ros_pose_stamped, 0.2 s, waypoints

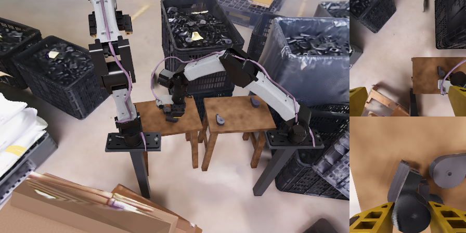R 227 146 444, -3 15 -99, 99 14 -1, 35. L 277 372 837, 44 9 -89, 16 -99 -1, 88. Camera -521 161 1332, 63 -1 -78, -2 -100 0
right_pose: {position: {x: 0.2268, y: 0.1459, z: 0.4435}, orientation: {x: -0.654, y: -0.753, z: -0.046, w: 0.057}}
right_gripper: {position: 0.0354}
left_pose: {position: {x: 0.2768, y: 0.3719, z: 0.8371}, orientation: {x: -0.970, y: -0.077, z: -0.231, w: 0.026}}
left_gripper: {position: 0.0883}

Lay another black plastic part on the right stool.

right_pose: {position: {x: 0.2297, y: 0.1515, z: 0.4981}, orientation: {x: -0.653, y: -0.752, z: -0.059, w: 0.062}}
right_gripper: {position: 0.0299}
left_pose: {position: {x: 0.2767, y: 0.3718, z: 0.8374}, orientation: {x: -0.970, y: -0.078, z: -0.231, w: 0.027}}
left_gripper: {position: 0.0887}
